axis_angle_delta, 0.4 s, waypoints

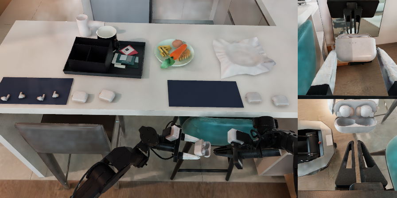R 358 -225 6, 12 81 -58, 99 -15 0, 8. L 370 -156 3, -15 -98 10, -99 15 0, 60. Camera 5 15 751, 61 2 -79, 6 -100 2

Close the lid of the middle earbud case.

right position: 0.1 1.2 -1.0; rotation: 0.15 0.98 -0.10 0.1; gripper: 0.8
left position: -0.1 0.0 0.2; rotation: -0.37 -0.31 0.88 0.3; gripper: 1.9
